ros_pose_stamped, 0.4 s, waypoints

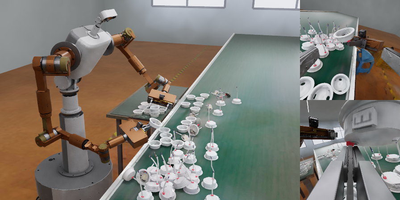R 458 -224 165, 60 78 18, 79 -56 -25, 3. L 454 -96 216, 9 -97 -20, -97 -14 21, 84. Camera 991 -1671 874, -33 88 -34, 94 35 0
right_pose: {position: {x: 0.4583, y: -0.2239, z: 0.1650}, orientation: {x: -0.605, y: -0.205, z: -0.643, w: 0.423}}
right_gripper: {position: 0.0031}
left_pose: {position: {x: 0.4543, y: -0.0964, z: 0.2155}, orientation: {x: 0.627, y: -0.457, z: 0.417, w: 0.473}}
left_gripper: {position: 0.0836}

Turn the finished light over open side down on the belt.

right_pose: {position: {x: 0.4640, y: -0.2353, z: 0.1593}, orientation: {x: -0.703, y: 0.009, z: -0.446, w: 0.554}}
right_gripper: {position: 0.0006}
left_pose: {position: {x: 0.4410, y: -0.0615, z: 0.2150}, orientation: {x: 0.627, y: -0.456, z: 0.417, w: 0.474}}
left_gripper: {position: 0.0840}
